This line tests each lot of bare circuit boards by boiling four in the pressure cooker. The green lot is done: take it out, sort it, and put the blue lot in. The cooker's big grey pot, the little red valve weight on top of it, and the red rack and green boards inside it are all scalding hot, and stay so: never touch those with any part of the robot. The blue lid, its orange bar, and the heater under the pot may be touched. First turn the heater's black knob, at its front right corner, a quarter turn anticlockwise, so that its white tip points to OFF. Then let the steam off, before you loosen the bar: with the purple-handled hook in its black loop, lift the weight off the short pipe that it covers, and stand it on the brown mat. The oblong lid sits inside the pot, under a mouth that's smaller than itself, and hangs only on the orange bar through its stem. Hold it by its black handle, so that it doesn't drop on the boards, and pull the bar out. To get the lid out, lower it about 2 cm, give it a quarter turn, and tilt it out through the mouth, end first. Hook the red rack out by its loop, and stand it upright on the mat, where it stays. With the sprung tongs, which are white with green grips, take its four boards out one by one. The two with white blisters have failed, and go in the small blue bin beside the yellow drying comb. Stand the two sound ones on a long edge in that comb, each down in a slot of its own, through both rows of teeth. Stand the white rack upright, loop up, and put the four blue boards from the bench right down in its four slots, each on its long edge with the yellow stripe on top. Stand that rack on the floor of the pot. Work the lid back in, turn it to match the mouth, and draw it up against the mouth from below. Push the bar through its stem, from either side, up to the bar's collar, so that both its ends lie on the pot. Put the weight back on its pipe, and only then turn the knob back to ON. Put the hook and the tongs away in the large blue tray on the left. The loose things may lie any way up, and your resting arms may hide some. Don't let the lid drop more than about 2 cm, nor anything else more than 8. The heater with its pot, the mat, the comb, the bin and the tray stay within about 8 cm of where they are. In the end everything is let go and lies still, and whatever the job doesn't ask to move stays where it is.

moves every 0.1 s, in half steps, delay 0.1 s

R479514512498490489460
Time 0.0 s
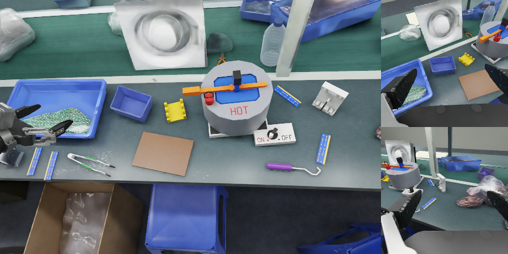C563 R623637281474523594597502526101e602654145 L401634333544556570585500447100e376599186

R458528524498480479460
R444536531497474475460e536456506
R444538531497476475462e537452508
R446542531495476474474
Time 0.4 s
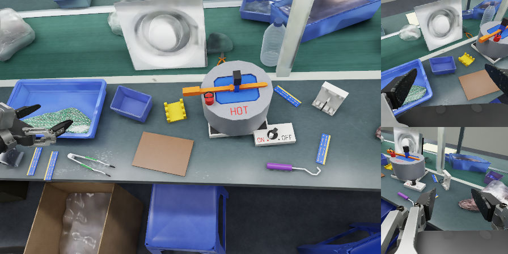C563 R616642286466528590592488538053e607650147 L401634333544556570585500447100e376599186

R444540531497474475486
R442538531497474475500
R445538529497476477500
R442534531497476475500
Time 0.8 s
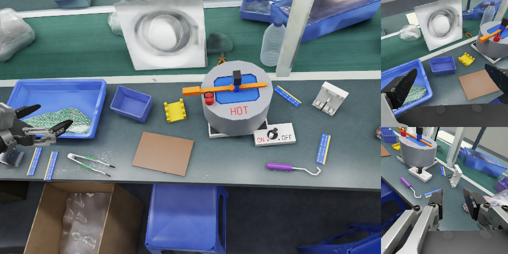C563 R607650292458537583580473553034e615644152 L401634333544556570585500447100e376599186

R444534531499476475500
R442532531499476475500
R444534531499476475500
R442532531502476474500
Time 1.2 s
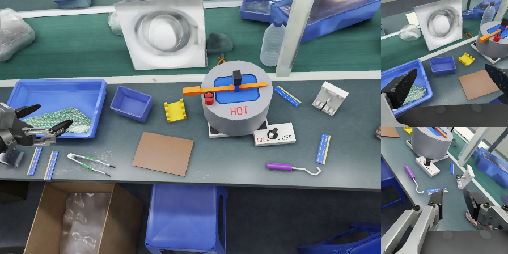C563 R597656299453546575564460565034e624640160 L401634333544556570585500447100e376599186

R442532531502478474500
R441532528500478473500
R441532528500478473500
R441532528499478475500
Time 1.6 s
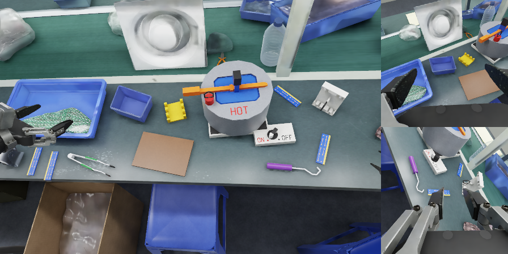C563 R587663305452555569545448573034e633635171 L401634333544556570585500447100e376599186

R441534526497478475500
R442534524496480472500
R440534522496480472500
R440532524496478472500
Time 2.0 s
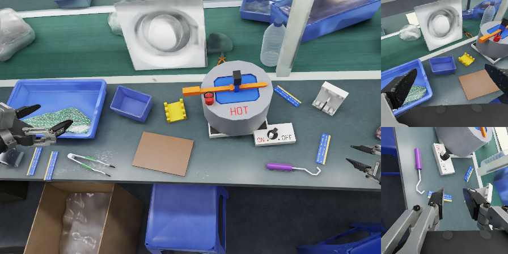C563 R577669311454565561523443579034e640629187 L401634333544556570585500447100e376599186

R444532525496478472500
R445532527493478474500
R448532532493476474500
R453532537495474474500
